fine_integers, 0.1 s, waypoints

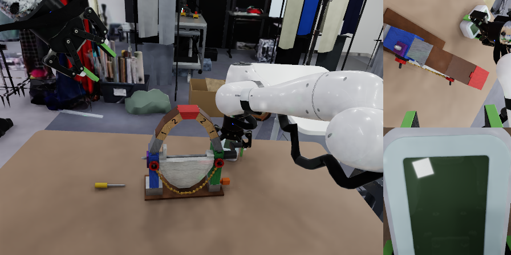R 731 -166 14, -1 0 -100, -25 -97 0, 87. L 463 197 413, 42 -52 -74, 57 -48 67, 60. Camera -115 16 593, 87 -3 -49, -1 -100 6
73098,-16570,1421,-31161,3877,105,8731,46307,19670,41251,22163,9671,2442,6019

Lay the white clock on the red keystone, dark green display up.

73166,-16573,1420,-31167,3901,36,3491,46334,19635,41227,22162,9679,2433,6005
